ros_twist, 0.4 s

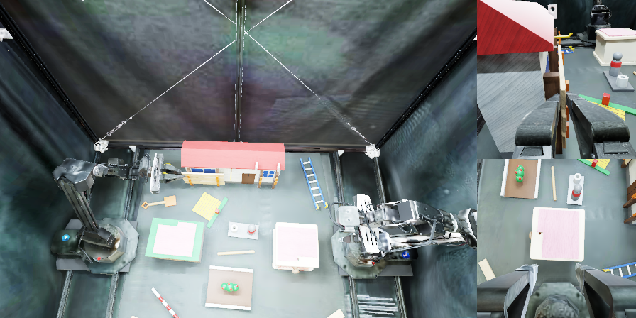R -5 -301 342, 0 46 -89, 100 1 1, 37. L 249 205 129, -2 -100 -1, -100 2 -2, 5. Camera -216 4 1238, 43 -1 -90, 2 -100 2

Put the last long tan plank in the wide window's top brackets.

right_twist: {linear: {x: 0.000, y: 0.000, z: 0.000}, angular: {x: 0.00, y: 0.00, z: 0.00}}
right_gripper: {position: 0.038}
left_twist: {linear: {x: 0.000, y: -0.001, z: 0.001}, angular: {x: 0.00, y: -0.03, z: 0.02}}
left_gripper: {position: 0.017}
